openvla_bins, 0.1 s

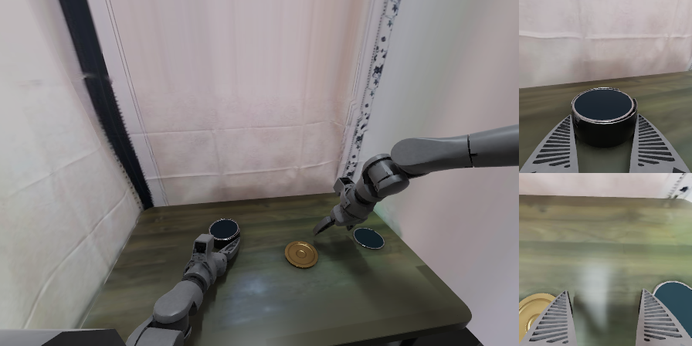R 260 204 752, -9 60 79, 98 -8 18, 118. L -131 238 750, 13 -16 98, 99 6 -12, 103. Base. Camera 582, 0 -88 -47

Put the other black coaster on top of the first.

147 130 129 127 131 130 255 128 128 128 128 128 128 189 128 128 128
